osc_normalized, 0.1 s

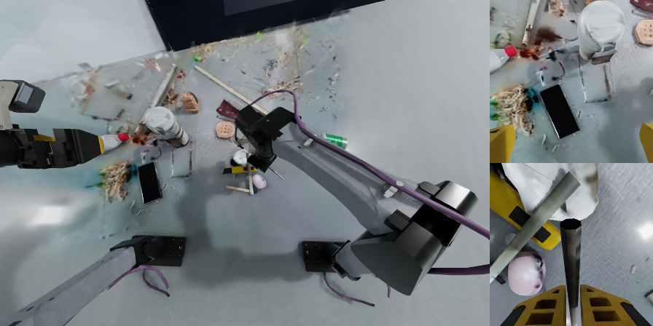R 309 -66 86, 3 -4 -100, 79 -61 5, 6. L 272 350 317, 48 -1 -88, -2 -100 -1, 93. Camera 160 -15 571, 28 3 -96, 3 -100 -2

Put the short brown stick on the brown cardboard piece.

[0.022, -0.086, -0.008, -0.032, -0.017, 0.062, 1.00, 0.000, 0.000, 0.000, 0.000, 0.000, 0.000, -1.00]
